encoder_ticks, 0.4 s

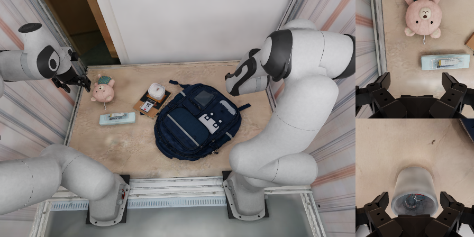R joints -13 22 4 -140 -16 183 145, 562 -364 62, 37 -3 -93, 5 100 -1, 85. L joints -28 -25 45 -146 21 126 -44, 400 433 235, 0 0 -100, 0 -100 0, 85. Camera -163 -24 951, 48 1 -88, -3 -100 -2
1902,2294,2089,454,1860,4131,3697,85,1728,1762,2556,387,2292,3478,1549,85

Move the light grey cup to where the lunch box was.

1914,2312,2076,470,1838,4135,3724,85,1728,1762,2556,387,2292,3478,1549,85
